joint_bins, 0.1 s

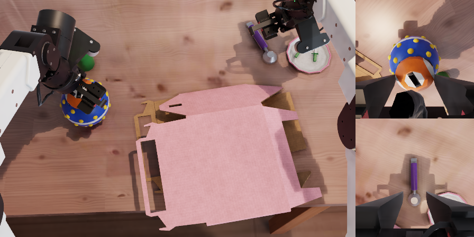R joints 8 139 129 -60 -3 167, 544 -209 96, 32 12 -94, 37 -93 0, 39. L joints -13 106 85 -54 3 26, 391 212 110, 20 -10 -97, 61 79 5, 64. Camera -2 29 885, 39 -2 -92, -4 -100 0

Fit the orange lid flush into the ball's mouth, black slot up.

128 128 128 128 128 128 115 128 130 131 125 129 127 153
